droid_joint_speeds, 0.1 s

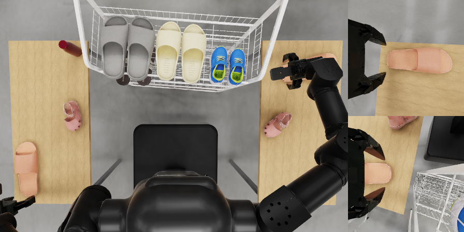R joints -52 -59 85 -60 11 -7 55, 434 -501 -49, 1 -5 -100, 98 20 0, 95. L joints 66 36 51 -66 3 22 -58, -159 726 -32, 0 1 -100, 8 -100 -1, 93. Camera 301 7 1109, -6 1 -100, 1 -100 -1

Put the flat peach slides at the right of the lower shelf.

[0.00, 0.04, 0.01, 0.05, 0.00, 0.00, 0.00, 0.00, -0.01, 0.00, -0.01, 0.01, 0.00, 0.00, 0.00, 0.01]
